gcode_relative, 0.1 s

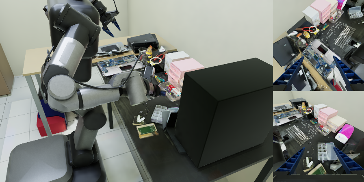R 295 -263 190, 56 58 -58, 76 -65 8, 101. L 294 366 291, 52 -34 -78, -68 -72 -13, 101. Camera -76 -990 774, 30 76 -58, 93 -36 0

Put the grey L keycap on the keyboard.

T1 G91 G1 X4.7 Y4.3 Z-2.9 A-3.7 B3.3 C3.7 S101.0
T2 G91 G1 X5.4 Y-17.9 Z-8.6 A2.5 B3.0 C-4.8 S101.0
